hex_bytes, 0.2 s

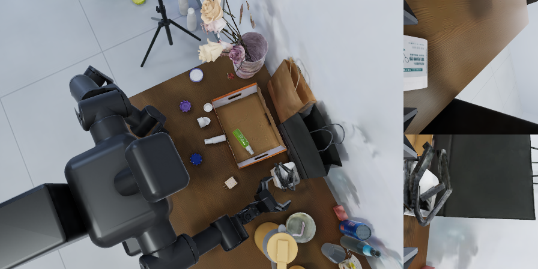R 305 1325 -3, 80 26 54, 56 0 -83, 107. L -206 1431 28, -6 59 -80, -100 1 8, 105. Camera 1488, -2 99 16, 100 2 0

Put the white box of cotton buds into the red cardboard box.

8008008008008008000187FB7F9808800800800049
